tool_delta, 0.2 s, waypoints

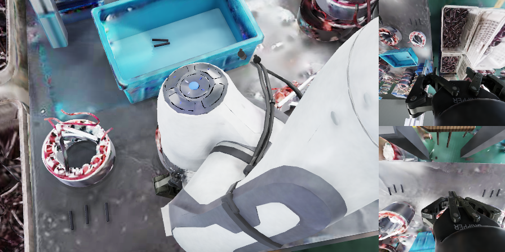R -16 785 266, -1 100 -1, -98 -1 -20, 8. L -426 462 250, -12 88 45, -97 -1 -24, 88. Camera 856, -3 89 45, 100 3 0

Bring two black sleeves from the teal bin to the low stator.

R498509537501500501492
